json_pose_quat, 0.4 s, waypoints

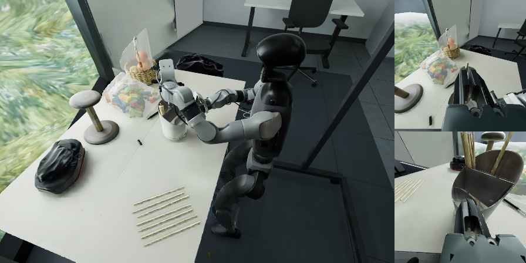R 346 1 118, 76 61 -23, 62 -78 0, 0. L 416 -10 307, 49 -84 -22, -87 -49 -4, 3. Camera 77 655 757, 21 -66 -72, -95 -30 0
{"right": {"position": [0.346, 0.001, 0.118], "rotation": [0.204, -0.741, -0.259, -0.585], "gripper": 0.000}, "left": {"position": [0.416, -0.010, 0.307], "rotation": [0.301, 0.670, -0.404, 0.546], "gripper": 0.003}}

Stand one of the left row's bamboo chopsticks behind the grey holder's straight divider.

{"right": {"position": [0.346, -0.001, 0.110], "rotation": [0.201, -0.750, -0.257, -0.575]}, "left": {"position": [0.419, -0.031, 0.233], "rotation": [0.267, 0.684, -0.429, 0.526], "gripper": 0.000}}
